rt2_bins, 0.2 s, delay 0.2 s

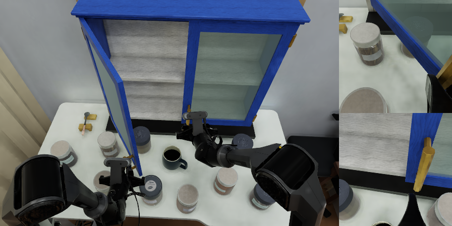R 417 -68 250, 84 14 -53, 16 -99 0, 48. L 253 163 210, 84 1 -54, 1 -100 0, 15. Camera -90 4 965, 62 2 -79, 4 -100 0

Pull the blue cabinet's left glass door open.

0 128 128 128 128 128 128 134 127 128 128 128 128 131 178
